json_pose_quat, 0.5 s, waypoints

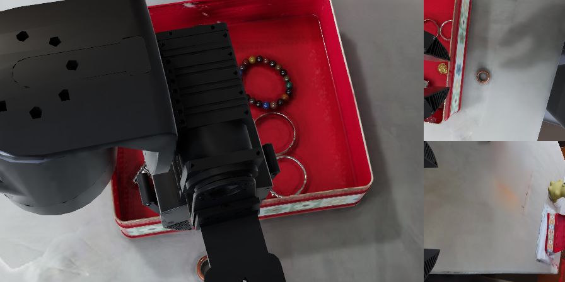R 376 -445 174, 77 28 -58, 36 -93 2, 94. L 282 8 121, 0 0 -100, -24 97 1, 34. Camera 145 3 718, 32 0 -95, 0 -100 0
{"right": {"position": [0.376, -0.445, 0.174], "rotation": [0.075, -0.872, -0.168, -0.454], "gripper": 0.094}, "left": {"position": [0.282, 0.008, 0.121], "rotation": [0.002, 0.121, -0.993, -0.003], "gripper": 0.034}}

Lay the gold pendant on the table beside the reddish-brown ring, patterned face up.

{"left": {"position": [0.325, 0.002, 0.085], "rotation": [-0.002, 0.020, -1.000, 0.008], "gripper": 0.033}}
